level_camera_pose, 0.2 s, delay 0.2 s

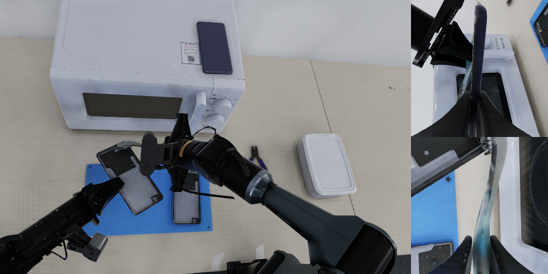R 52 688 293, -31 86 40, 0 -42 91, 14. L -45 671 199, 71 18 68, -15 98 -10, 6. Camera 867, 19 88 43, 98 -21 0
R513672323469586540500458591014 L489668300571518568485598490006

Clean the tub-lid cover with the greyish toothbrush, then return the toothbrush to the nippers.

R523672312469587539496458591000 L489668300571518568485598490000
